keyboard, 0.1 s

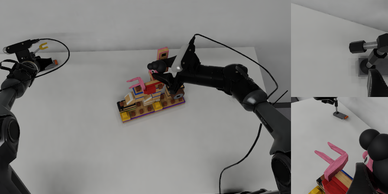R 47 611 384, -83 40 38, 43 3 90, 47. L -418 761 504, -27 71 65, 93 1 37, 20. Camera 853, 0 90 43, 100 -1 0

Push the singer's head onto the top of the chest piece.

R> a3 r19 w1 i2 j2 x11 L> x1
